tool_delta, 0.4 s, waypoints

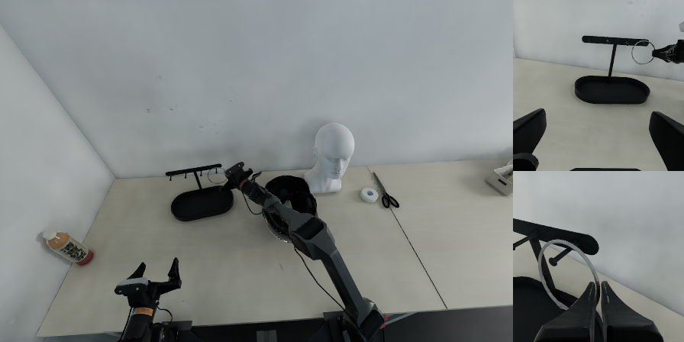R -141 717 650, -61 30 73, 77 0 64, 5. L -318 694 250, -8 22 97, 99 -9 10, 98. Camera 885, -1 73 68, 100 2 0

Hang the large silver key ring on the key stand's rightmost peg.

R496499502500500500517 L500500500
